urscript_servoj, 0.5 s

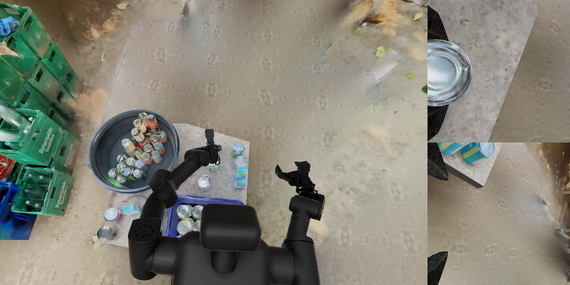R joints 8 -7 -18 -116 11 47 41, 475 -334 184, 77 22 -60, 26 -96 -1, 95. L joints -46 10 -61 -51 86 23 50, 581 89 50, 50 10 -86, 21 -98 0, 72. Camera 53 41 1378, 39 2 -92, 8 -100 2
servoj([0.1410, -0.1303, -0.3160, -2.0208, 0.1958, 0.8124, 0.7162]) # right
rq_move(0) # right
servoj([-0.8030, 0.1746, -1.0707, -0.8819, 1.5041, 0.3951, 0.8750]) # left
rq_move(61) # left

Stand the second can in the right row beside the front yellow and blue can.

servoj([-0.8444, 0.1653, -1.1740, -0.8207, 1.5544, 0.3629, 0.8123]) # left
rq_move(81) # left
